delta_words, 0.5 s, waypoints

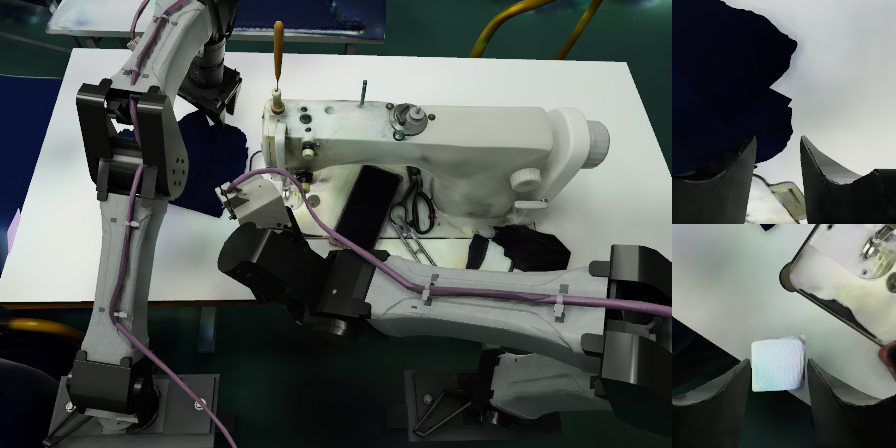R -67 610 229, -43 65 63, 82 -1 57, 43. L -177 674 537, -22 97 8, 39 2 92, 33. Camera 712, 5 90 43, 100 -5 0

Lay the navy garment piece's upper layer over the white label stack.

R right 0 tipaway 0 close 43 L left 3 down 13 away 3 tipaway 1 ccw 3 tipleft 2 open 1
